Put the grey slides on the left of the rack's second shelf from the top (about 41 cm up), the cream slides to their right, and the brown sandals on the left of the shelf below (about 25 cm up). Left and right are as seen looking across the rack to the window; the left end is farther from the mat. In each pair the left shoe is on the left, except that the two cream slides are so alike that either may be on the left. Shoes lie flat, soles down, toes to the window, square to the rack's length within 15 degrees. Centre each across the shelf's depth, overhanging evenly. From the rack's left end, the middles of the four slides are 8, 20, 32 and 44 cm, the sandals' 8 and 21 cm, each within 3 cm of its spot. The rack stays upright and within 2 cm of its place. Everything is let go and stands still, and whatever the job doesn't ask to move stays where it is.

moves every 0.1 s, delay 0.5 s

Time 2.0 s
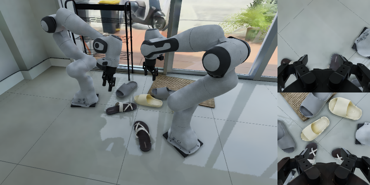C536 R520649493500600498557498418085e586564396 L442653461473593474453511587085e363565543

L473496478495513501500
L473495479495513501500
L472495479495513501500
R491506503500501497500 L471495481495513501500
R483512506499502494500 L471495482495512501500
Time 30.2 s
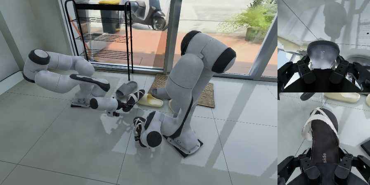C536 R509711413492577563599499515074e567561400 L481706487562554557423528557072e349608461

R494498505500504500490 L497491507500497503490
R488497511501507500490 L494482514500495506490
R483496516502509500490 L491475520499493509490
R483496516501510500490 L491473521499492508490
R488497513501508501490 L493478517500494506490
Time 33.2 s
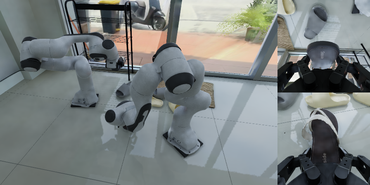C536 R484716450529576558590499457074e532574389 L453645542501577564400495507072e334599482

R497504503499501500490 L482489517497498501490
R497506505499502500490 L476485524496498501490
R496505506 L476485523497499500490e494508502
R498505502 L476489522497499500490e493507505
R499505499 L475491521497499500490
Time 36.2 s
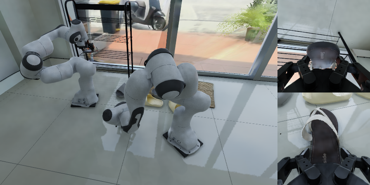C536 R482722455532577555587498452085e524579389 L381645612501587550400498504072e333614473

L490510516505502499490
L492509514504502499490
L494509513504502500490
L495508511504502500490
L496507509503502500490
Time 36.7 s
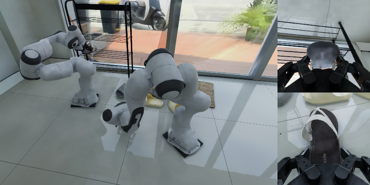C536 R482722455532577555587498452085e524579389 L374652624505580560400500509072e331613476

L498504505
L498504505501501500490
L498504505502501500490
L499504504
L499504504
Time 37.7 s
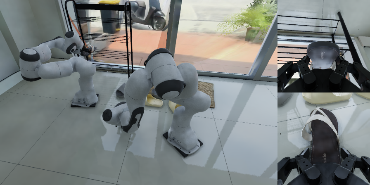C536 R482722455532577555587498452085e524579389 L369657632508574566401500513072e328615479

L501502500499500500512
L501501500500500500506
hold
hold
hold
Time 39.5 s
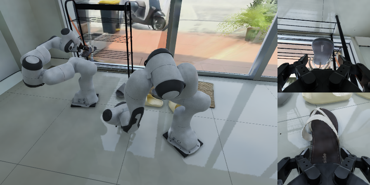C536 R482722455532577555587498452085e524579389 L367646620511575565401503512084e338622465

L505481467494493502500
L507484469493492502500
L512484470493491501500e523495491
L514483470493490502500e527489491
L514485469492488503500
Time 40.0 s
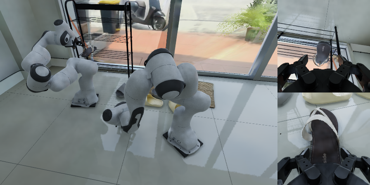C536 R482722455532577555587498452085e524579389 L365632602509581558400507504084e351626454

L517487470492487503500
L521487473493487503500
L525488475493486503500
L525490475492485504500
L527491478492484504500
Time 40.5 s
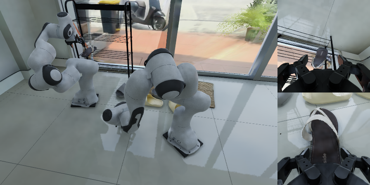C536 R482722455532577555587498452085e524579389 L369625586494588547401502484084e365621448

L529493479492484504500
L531495481493484504500
L532496481493484504500
L532498482494485504500
L532500482494486504500e518482508
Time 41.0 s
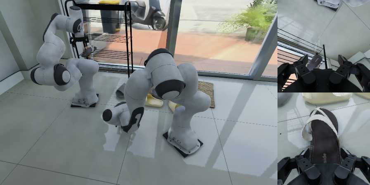C536 R482722455532577555587498452085e524579389 L380620573477592532410492458084e377613447

L532502482496486504500e515487506
L533503481497486503500
L532504481499487503500
L531505481499487503500
L531507482499488503500
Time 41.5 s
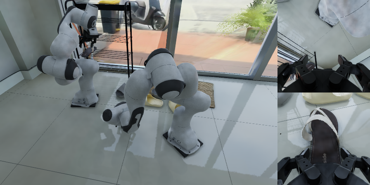C536 R482722455532577555587498452085e524579389 L396619563463592512427479435084e389603449

L531508483499488502500
L531509484500487503500
L531510483500487503500e514497504
L531512484499488503500e514496505
L531513485499488502500
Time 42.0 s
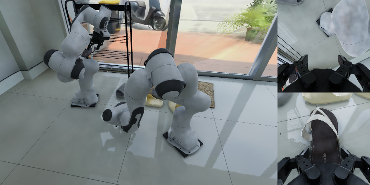C536 R482722455532577555587498452085e524579389 L411622554456590500447474419084e399600451

L530515486499488503500
L530517487499488503500
L529518487498488503500
L529518488498488503500
L529519489498488503500e517497509
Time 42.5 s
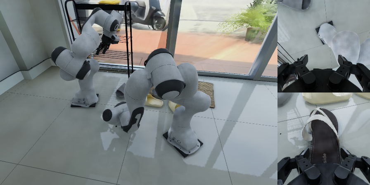C536 R482722455532577555587498452085e524579389 L426628545453587489470472409084e408599453

L529521491498488503500e518497510
L528521493497489503500
L528521494497489504500
L528522496497489504500
L528523496497489504500
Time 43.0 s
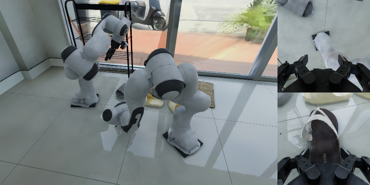C536 R482722455532577555587498452085e524579389 L440637539451584476493469405084e419600456

L527524498497490504500
L527524499496490504500
L526524502496490504500e523497520
L525525504495490504500e523497523
L524525505496491504500
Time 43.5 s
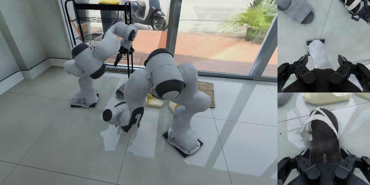C536 R482722455532577555587498452085e524579389 L454649537452580462516466407084e431600462

L523526507496492504500
L521527508495493505460
L520527509495493505460
L519527511495493505460
L519526512495494505465
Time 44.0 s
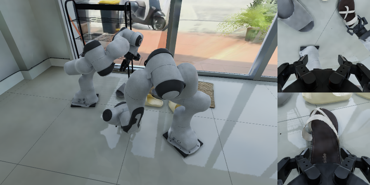C536 R482722455532577555587498452085e524579389 L467663539455572448537462415084e445601473

L517527512494494505474
L515528514495495506482
L513527515495495506492
L513526514495496507500
L510523512496496506500
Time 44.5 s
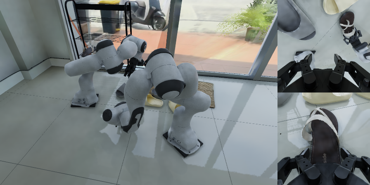C536 R482722455532577555587498452085e524579389 L476677545456564437552460424049e458605487

L508522512496497506500
L506518509497497505500
L507517508497498505500
L505514507497498504500
L504512505496498503500
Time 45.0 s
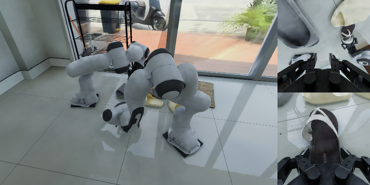C536 R482722455532577555587498452085e524579389 L481690552456555429562462431036e467613501

L503507503498498501500e505519506
L503506502498499501500e504521504
L502506501498500502500
L502507501
L502505503498498501500
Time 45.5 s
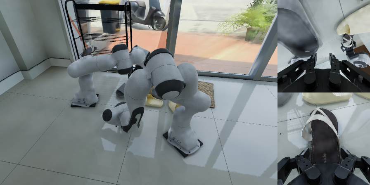C536 R482722455532577555587498452085e524579389 L483698557455548425568464436036e472621510

L502504502497498501500e502514507
L502505500497499501500e502516504
L501507501
L502505502498499501500
L502502501
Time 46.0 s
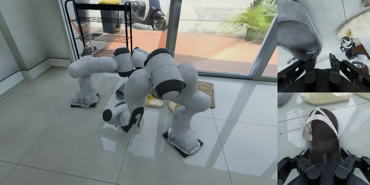C536 R482722455532577555587498452085e524579389 L484700559456545423571464439036e473628514

L502502500
L501501497
L502501496
L501501497
hold
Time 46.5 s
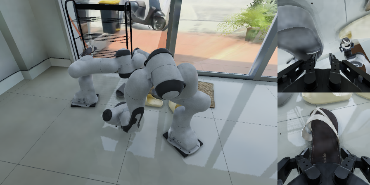C536 R482722455532577555587498452085e524579389 L484702561456543421572464441036e474631516

hold
hold
hold
hold
hold
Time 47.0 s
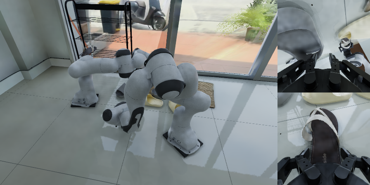C536 R482722455532577555587498452085e524579389 L485702560456542421572464441036e474631517

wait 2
L497505494
L494510488
L491513484
L491512485
L493508487
L493507488
L493507489
L494507489
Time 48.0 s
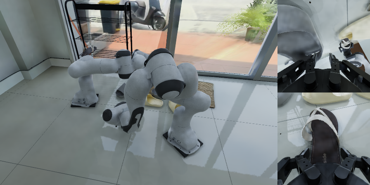C536 R482722455532577555587498452085e524579389 L482706555456542421572464441036e474632513

L495506491
L495505492
L496504494
L497503495
L498502497501500500464
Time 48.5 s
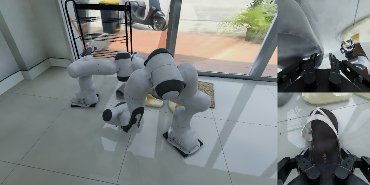C536 R482722455532577555587498452085e524579389 L479710550456542420572464441036e473633507

L499501499501500500464
L499500500501500500467
L500500500501500500476
L500500500500500500485
L500500500500500500490
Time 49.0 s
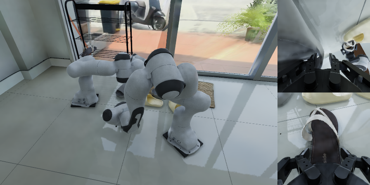C536 R482722455532577555587498452085e524579389 L478711547456542421572464441033e472633504

L500496500500500500491
L500492500500500500491
L500484500
L499478500
L499475500
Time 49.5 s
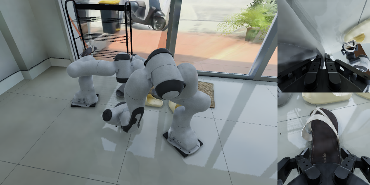C536 R482722455532577555587498452085e524579389 L478711547456543421572464441009e472633503

L499475499
L499485499
L499495499
hold
hold
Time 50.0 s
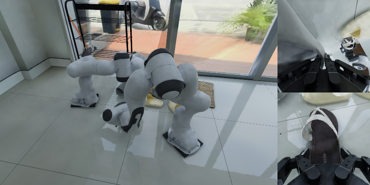C536 R482722455532577555587498452085e524579389 L478704547456543421572464441008e472630503

hold
hold
L493492502500504499492
L487485504500508499492
L481476505501511499492
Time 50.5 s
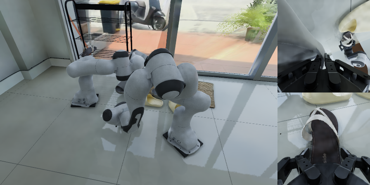C536 R482722455532577555587498452085e524579389 L478700547456543421572464441008e471627501

L478473505501512499492
L483481504501509499492
L484481504501509499492
L481478507501511500492
L477472507501513500492
L479472506500513499492
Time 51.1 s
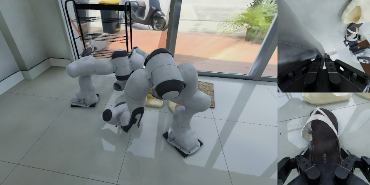C536 R482722455532577555587498452085e524579389 L471692549446544428562463431008e469625498

L478474507500513500492
L479474508501512500492
L479473508501512500492
L479471508501513500492
L480472508500513501492
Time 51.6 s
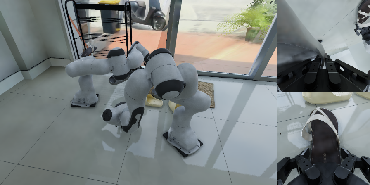C536 R482722455532577555587498452085e524579389 L461679553433546441546463419008e465619491

L480473508500513500492
L480472509500513500492
L480472509501512500492
L481472508501512501492
L481472509500513501492
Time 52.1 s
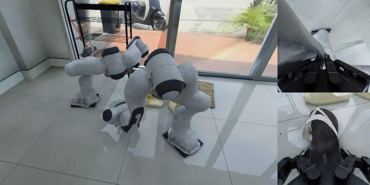C536 R482722455532577555587498452085e524579389 L451665558421546459526464410008e459613482

L481472509500512501492
L481471509501512501492
L481471510500512501492
L482472510500513501492
L482472510500512500492
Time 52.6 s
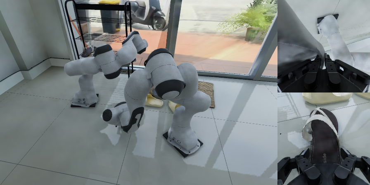C536 R482722455532577555587498452085e524579389 L442650564413545478505465407008e450607474

L482472511501513500492
L482472510501512501492
R498494495 L483472511501512501492
R495488491 L482472512500513501492
R494484488 L482472513500513501492e473494488
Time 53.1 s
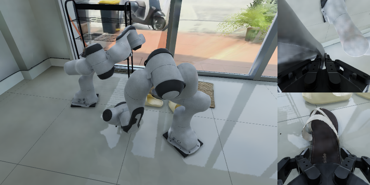C536 R482722455532577555587498452085e525579389 L432633570410544500483465408008e438603465

R492474488499502501500 L479468515501515501492e466493486
R490465489498505502500 L477464520501518501492
R490457504495510503500 L475465525501520500492
R492457521493514504500 L475471526500520500492
R498469533492513504500 L480480527500518500492
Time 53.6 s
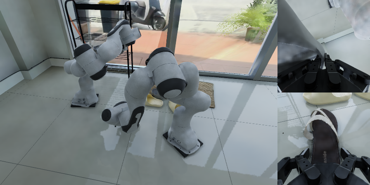C536 R480718452532577555588498452085e528576391 L424620576412543519465465413008e426601459

R503479529493510503500 L483485526499515500492
R504490516497505502500e507495511 L490492518499509500492
R505492518497505502500e506496509 L491493520499510500492
R507492523495507503500 L490493526498515500492
R511493533494508504500 L484495533498518499492e472487503
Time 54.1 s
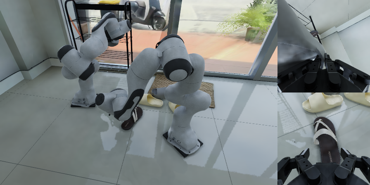C536 R476699459535585540576499435085e536566404 L412604590424543549436465432008e410598454

R512495533494507504500 L483497532498517499492e471485505
R513499529495507504500 L488498532498517499492
R513500528496507504500 L487497533498517500492
R515501528495507504500e506498515 L485500533499517500492
R517502528495506504500e507498515 L486502533499518499492
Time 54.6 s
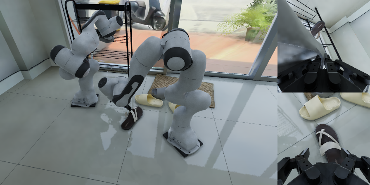C536 R479694471535589530567498426085e540562415 L407600602436545562423463448008e403596454

R517501527495506505500 L487502533499518499492
R518502526494506506500 L487502533500518499492
R520501525493505506500 L488504532501518499492e478477522
R520500525494504507500 L488505531501518499492e476477525
R520499523495504508500 L490505527501516499492
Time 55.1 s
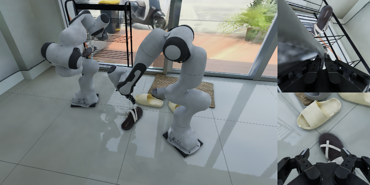C536 R487694487532593519557497418085e545560426 L400601619459548577411461476008e392588459

R522498522496504508500 L491503525502514500492
R524498521496504509500 L493501521503511500492
R524497521496504509500 L494502519503509500492
R525496520497504510500 L495501517502508500492
R524496519497504510500 L495501515502507500492e487490520
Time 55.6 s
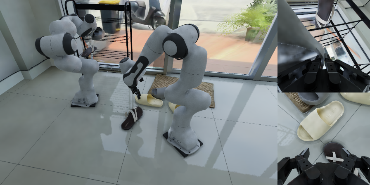C536 R498694501522597506548495413085e549559430 L394604635485549586407463506008e384577470

R526495518498503511500 L496500513502506500492
R526496517498503511500 L498499512502505500492
R527495517500504512500 L498499510502504500492
R526496516500504512500 L498499509502503500492
R527496515500504512500 L498499508502503501492
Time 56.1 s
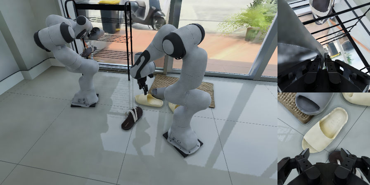C536 R512692513505600500541498409085e551559430 L390606645499546589410461519008e379570481

R527496515500504512500 L499499508501503501492
R527497515501504513460 L499500504
R528498515502505514460 L501502501
R528499515503505514460 L501501500501500500516
R528499515503504514465 L501500500501500499516
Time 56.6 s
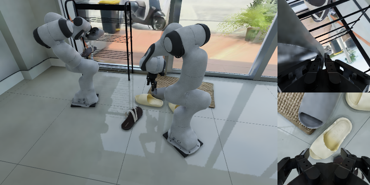C536 R527690522484599500533505406085e555558431 L389607649505544590412460524008e377567488

R527500515504505514475 L501500500500500499516
R528501515504505515485 L502499500500500500507
R528503513505505514494 L502500500
R526504513505506514500
R523506512506506512500
